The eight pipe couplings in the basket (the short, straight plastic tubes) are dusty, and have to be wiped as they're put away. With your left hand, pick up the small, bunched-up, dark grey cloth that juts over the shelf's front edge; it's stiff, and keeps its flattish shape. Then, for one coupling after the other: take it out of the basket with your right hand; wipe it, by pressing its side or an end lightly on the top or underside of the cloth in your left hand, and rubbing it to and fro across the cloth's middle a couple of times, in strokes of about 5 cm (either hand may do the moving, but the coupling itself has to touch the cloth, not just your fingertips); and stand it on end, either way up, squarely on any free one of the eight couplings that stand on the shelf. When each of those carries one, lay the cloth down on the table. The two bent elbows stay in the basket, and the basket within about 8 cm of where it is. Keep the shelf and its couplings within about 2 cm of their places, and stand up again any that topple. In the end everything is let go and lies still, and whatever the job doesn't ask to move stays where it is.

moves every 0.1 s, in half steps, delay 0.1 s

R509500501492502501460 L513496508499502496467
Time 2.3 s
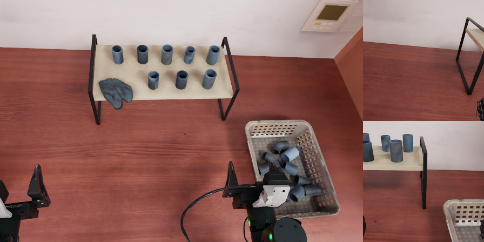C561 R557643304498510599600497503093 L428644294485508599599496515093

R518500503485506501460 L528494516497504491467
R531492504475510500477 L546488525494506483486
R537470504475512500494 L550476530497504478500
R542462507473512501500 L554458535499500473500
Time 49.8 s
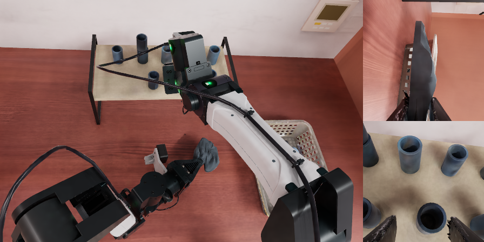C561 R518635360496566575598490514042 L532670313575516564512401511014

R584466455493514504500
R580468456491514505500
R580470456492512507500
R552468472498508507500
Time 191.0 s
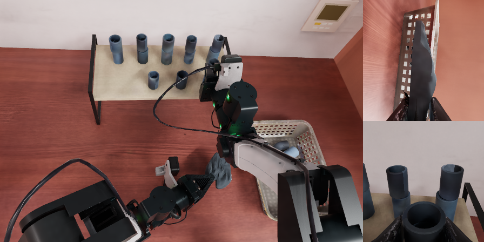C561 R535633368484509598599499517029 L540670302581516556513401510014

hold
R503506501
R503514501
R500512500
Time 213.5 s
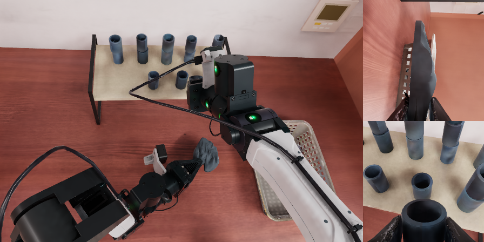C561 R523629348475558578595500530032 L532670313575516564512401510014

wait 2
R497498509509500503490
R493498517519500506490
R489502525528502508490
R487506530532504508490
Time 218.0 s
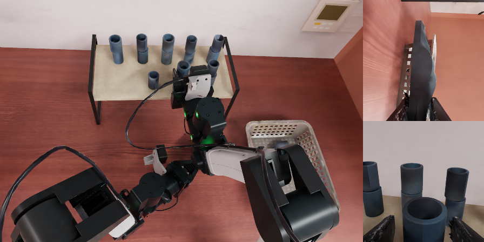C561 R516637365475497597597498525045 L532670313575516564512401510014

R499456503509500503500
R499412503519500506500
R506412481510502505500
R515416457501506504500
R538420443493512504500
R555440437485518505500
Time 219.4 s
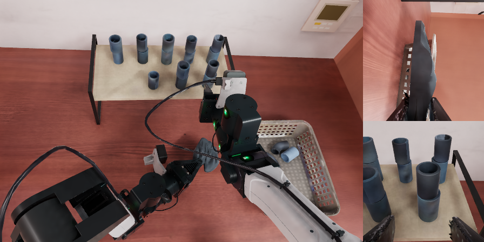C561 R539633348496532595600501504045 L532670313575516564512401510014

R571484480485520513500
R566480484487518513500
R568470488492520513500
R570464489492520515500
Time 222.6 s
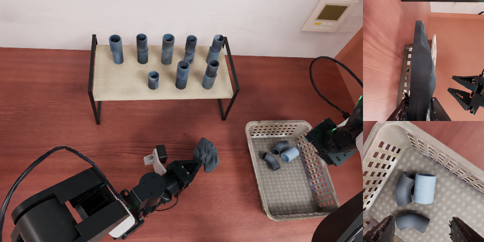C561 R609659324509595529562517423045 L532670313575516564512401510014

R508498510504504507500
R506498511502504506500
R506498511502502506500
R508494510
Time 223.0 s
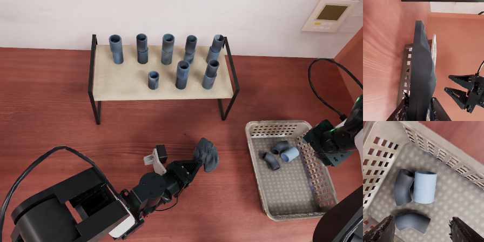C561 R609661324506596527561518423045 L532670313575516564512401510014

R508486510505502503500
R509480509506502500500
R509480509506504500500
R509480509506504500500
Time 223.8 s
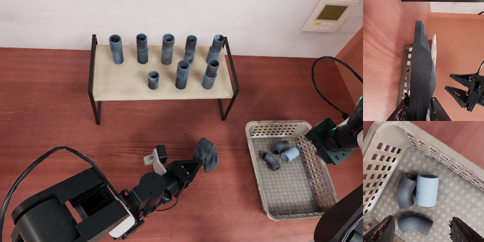C561 R610660325506596529560520423045 L532670313575516564512401510014

hold
hold
R499520503506498504500
R497542505509498509500
R493572504510496518500
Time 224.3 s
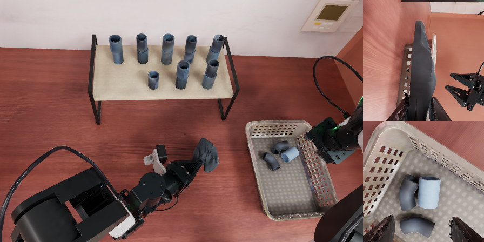C561 R612660327506594534559524423045 L532670313575516564512401510014

R482596496506494525500
R477586493504494524500
R475576494497494522500
R477562499496494520500
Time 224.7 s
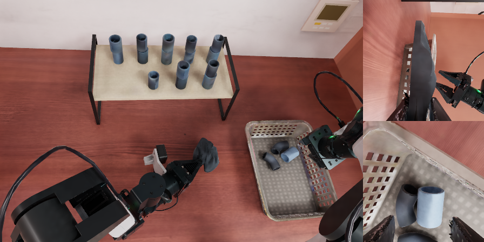C561 R611671327498593537556532424045 L532670313575516564512401510014

R481558500496494518500
R485544499496494512500
R490532501497496509500
R491526505496496508500
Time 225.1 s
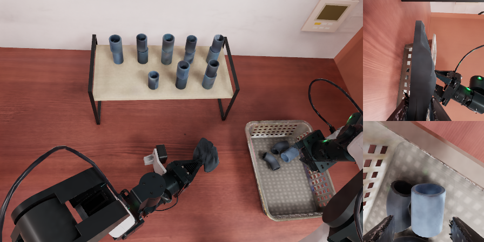C561 R609678327489593534554535423045 L532670313575516564512401510014

R494526506496496508500
R494524506496496508500
R493522504496496508500
R493522504496498508500
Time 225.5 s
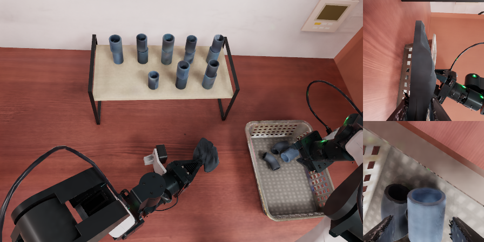C561 R609682328485594532553535423045 L532670313575516564512401510014

R492520503496498508500
R494516502497498505500
R494512500
R496510499
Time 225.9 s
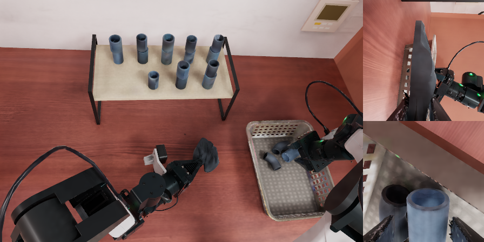C561 R608684329482593531552536422045 L532670313575516564512401510014

R496508499
R496508499
R496508499
R496508499
R497506499
hold
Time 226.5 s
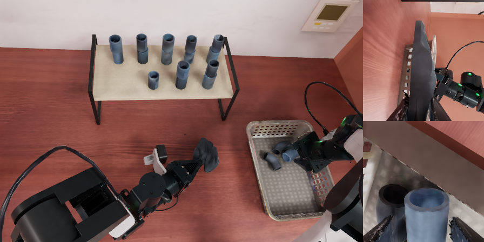C561 R608685328482594530552535422045 L532670313575516564512401510014

hold
hold
R498500501500498500460
R498502501500498500460
R498500501500498500468
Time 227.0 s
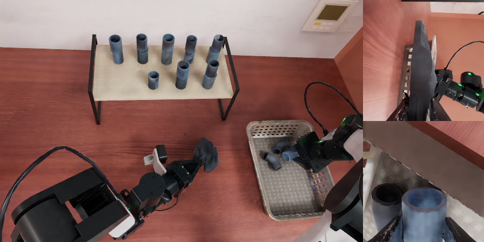C561 R608685328482594530552535422033 L532670313575516564512401510014

R498500501500498500468
R498500501500498500468
hold
hold
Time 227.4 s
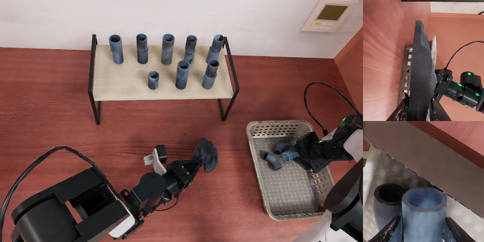C561 R608685328481593530552535422033 L532670313575516564512401510014

hold
hold
R507472496501502497490
R514446491
R504412492498496494490
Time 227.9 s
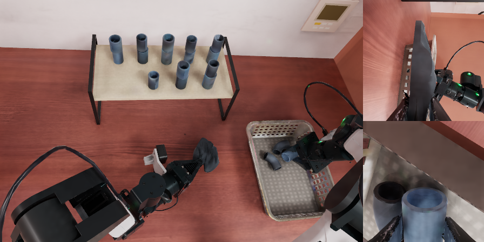C561 R607684327479594528552534422033 L532670313575516564512401510014

R499384496497490491490
R474376498496484487490
R453386499494480483490
R430424494493480485490
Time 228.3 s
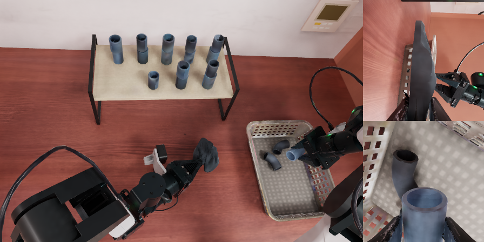C561 R602669324476595518556529423033 L532670313575516564512401510014

R427456489492484488490
R427474478490490489490
R442486473489496491490
R440486472489496491490
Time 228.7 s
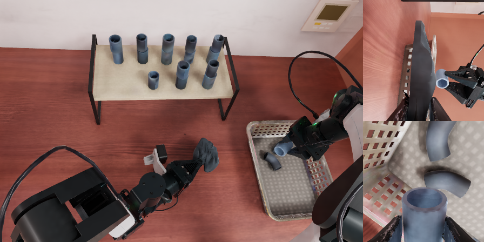C561 R591665324477597512565525428033 L532670313575516564512401510014

R434484473489496491490
R419482472489496491490
R444482478493500492490
R448482477494500489490
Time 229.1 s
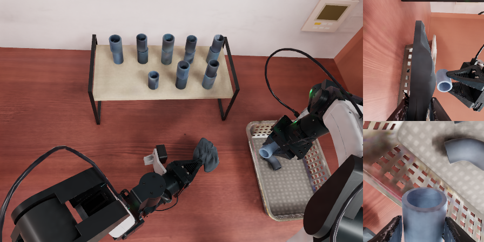C561 R578664323478597505570520431033 L532670313575516564512401510014

R441484473492500490490
R423482471492496488490
R446484476494500489490
R449486475494502489490
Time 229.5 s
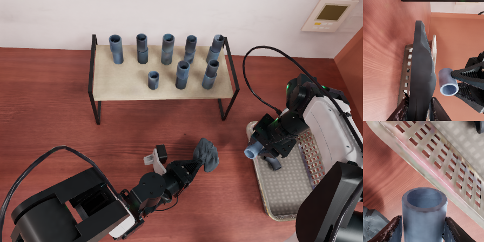C561 R567662321480598500574516435033 L532670313575516564512401510014

R444486470494500487490
R426486468493498485490
R448486475496500487490
R458492476496504487490
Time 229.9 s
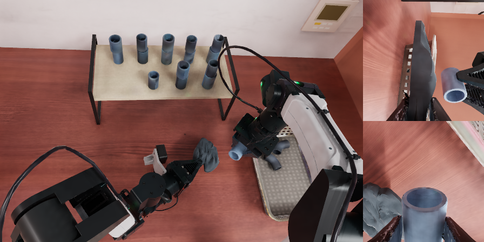C561 R555661319483598495578511439033 L532670313575516564512401510014

R465498476498504488490
R460500475498502488490
R467500477499504490490
R481506481501506491490
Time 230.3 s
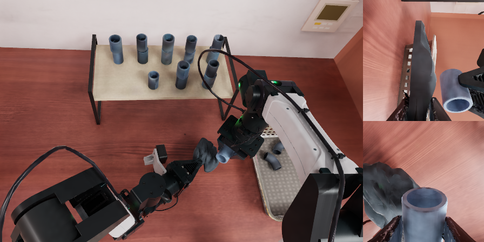C561 R546662316486599492580506441033 L532670313575516564512401510014

R491510484501506491490
R495512485501506491490
R496510487502504493490
R497512486502504493490
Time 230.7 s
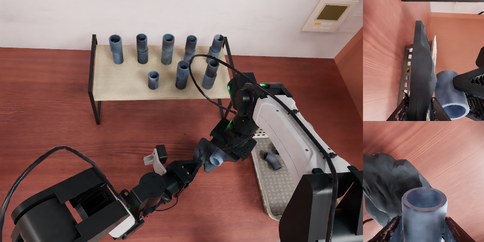C561 R544664315487599491580505440033 L532670313575516564512401510014

R497512486502504493490
R496512487502504493490
R497510486502504493490
R497506486501504496490
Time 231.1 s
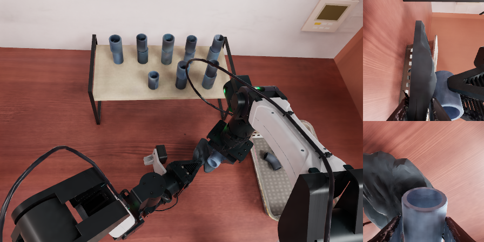C561 R543666315489599491580503440033 L532671312575517564513401511014

R500502487 L500494500
R500502487 L500494500
R500502487 L500494500
R500502487 L500494500
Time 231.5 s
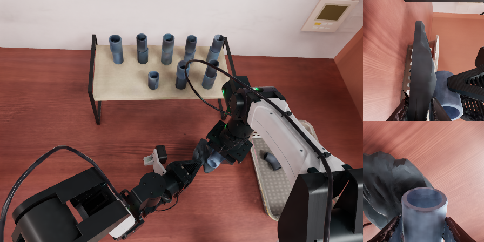C561 R543666315489599491580503440033 L532671312575517564513401511014

R500500487 L500494500
R501502489 L500494500
R500502494 L500494500
R501502496 L500494500
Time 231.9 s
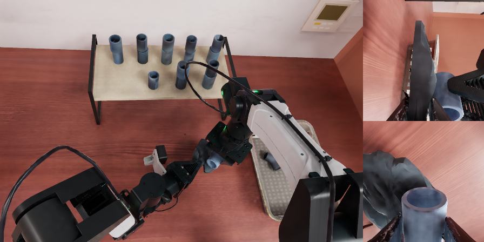C561 R543666314490599493579503438033 L532671312575517564513401511014

R501502496 L500494500
L501494502
L499494503
L499492503
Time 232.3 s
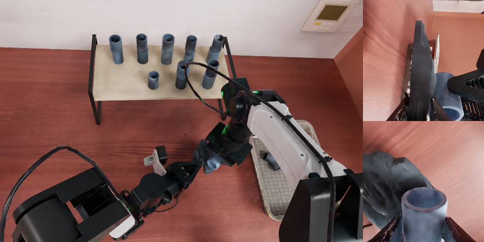C561 R543667314491599493579503438033 L532671312575517563513401511014

L499494503
L501494502
L501494502
L501494502
L501494502
L501494502
L518496477500506500490
L537496454500514500490
L536496456500512500490
R497498505 L547496440499520498490
R492496509 L559494423499526498490
R491496511506500504490 L561494418499530498490
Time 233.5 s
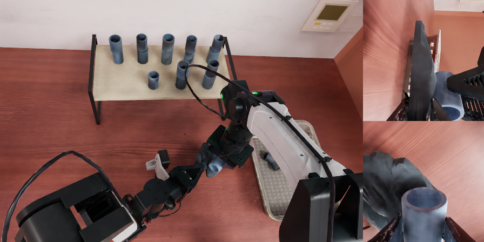C561 R544667311493599489579499438033 L534672309575518564514402511014

R490496514506500506490 L551492432499528498490
R489496516506500506490 L537492452499522496490
R489496518506500506490 L513492487499512496490
R489494518506500506490 L494492515499506496490
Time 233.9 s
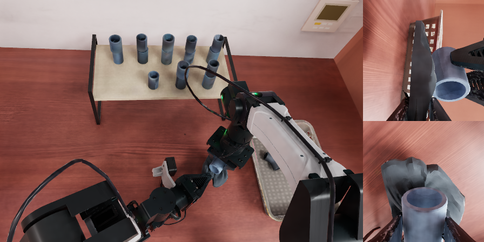C561 R544667311493599489579498438033 L538672303578518560515402510014

R491494516506500504490 L478492535499500498490
R492494513 L468492549499496498490
R497496505 L456492559499490498490
R503498501 L447492570501484497490
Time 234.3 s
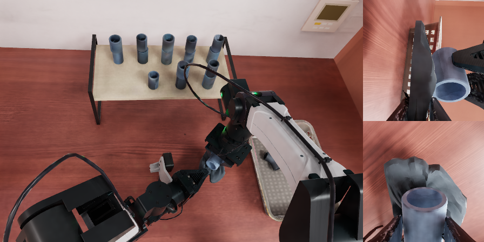C561 R542667314490599493579504439033 L535672307578518560514402511014

R508500499 L459494554501486497490
R509502497 L475496534500490500490
R511504494 L504498499500500500490
R511506494 L523500475498506501490
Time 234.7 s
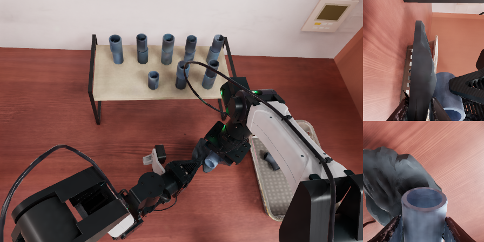C561 R541666314488599494579505439033 L531671313575516564512401511014

R509504497 L539500453498512501490
R506504500 L549500439498516501490
R501504504 L558500426498522501490
R497504505 L563498416498528501490
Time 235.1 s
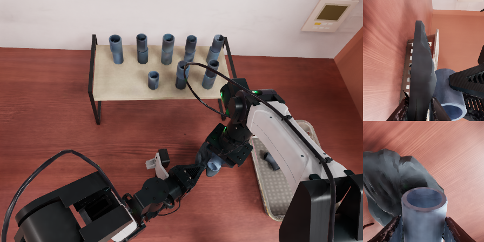C561 R543666312492599491579501439033 L534671309576517563513401510014

R496504506 L549498433500524500490
R495504504 L532498456500518500490
R494502502 L503498497498506501490
R496502501 L487498523498500501490
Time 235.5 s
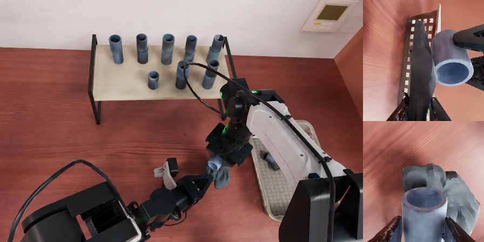C561 R543666313492599492579501439033 L539671302580517558514401510014

L470498544500494500490
R497500497 L460498558499490498490
R501500491 L449498568500484500490
R504500488 L436498580500478500490
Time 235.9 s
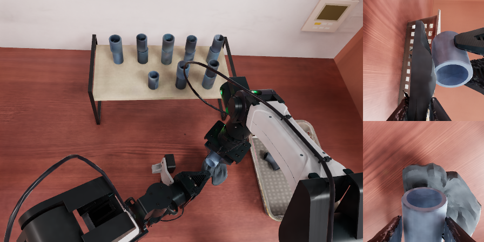C561 R541666315489599495579506439033 L536671306580517558513401511014

R508502487495500497490 L445498569500478500490
R510502486496500495490 L461498549500482500490
R511502488496500493490 L495498510500494500490
R513504487496500493490 L518498484501502502490
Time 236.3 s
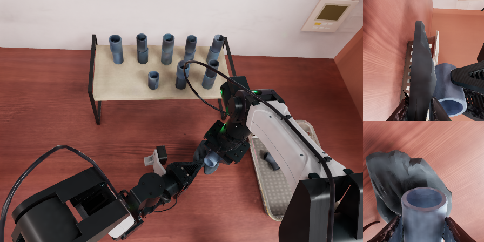C561 R541666315487599495579507439033 L532671312577516562512401511014

R513502487496500493490 L532498462501508502490
R509502491498500494490 L542498448501512502490
L550498435500516500490
R497498505 L556494422500522500490
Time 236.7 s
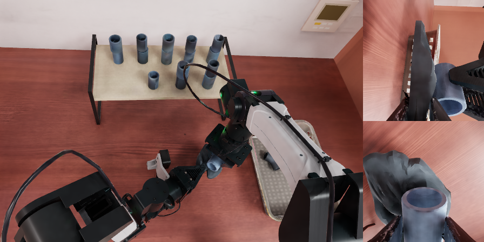C561 R543667312492599490579500439033 L534672308577518562514402511014

R495476516512494504490 L549492433499522498490
R492456522517488507490 L541490446501524496490
R484432528528480508490 L518488479501514496490
R478412541539472508490 L503490501501508497490
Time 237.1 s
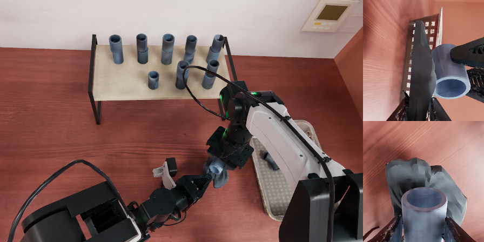C561 R544666311494599490581499442033 L538671303579516559513401509014

R466408551547466508490 L503498501498508501490
R455412555551460506490 L503506497497506503490
R449418555552458506490 L502506499497506503490
R449420555552458504490 L501508502497504503490
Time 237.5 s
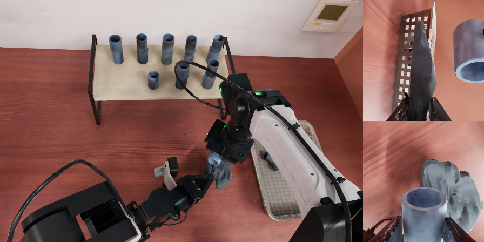C561 R540659315492600504589509455033 L539669302580514558512401508014

R448420553551458502490 L501506502497504503490
R447422549551458500490 L501506502
R448422547551460500490 L501506502
R449422544551460500490
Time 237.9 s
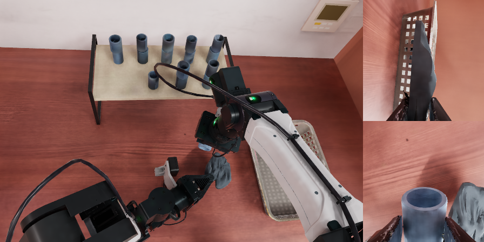C561 R531651323489596527596517479033 L539670302581515556512401509014

R450424540550462498490
R451430535547462497490
R452432533547462495490
R452430533549462494490
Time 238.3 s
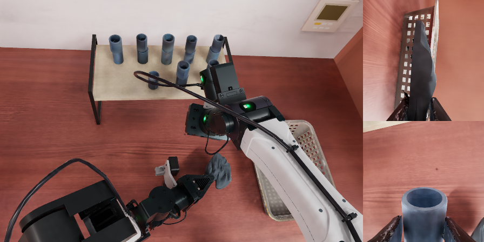C561 R524644330483588545598518502033 L539670302581516556513401509014

R449428532549462494490
R447428530549462494490
R451432529546466493490
R455438523542470494490
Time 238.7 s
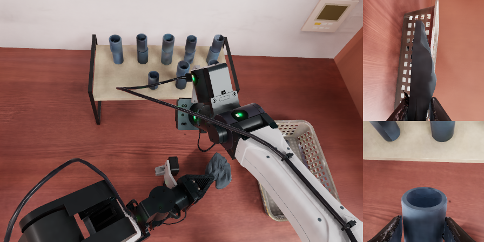C561 R516639336476576560597513523033 L539670302581516556513401509014

R462442519539476496490
R474450511527482497490
R477450508525484498490
R476446510525486500490
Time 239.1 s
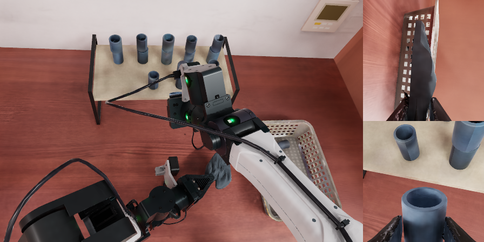C561 R512637339473570566595507532033 L539670302581516556513401509014

R473448509526486502490
R477450508522488503490
R479452507522488501490
R477452508522488503490
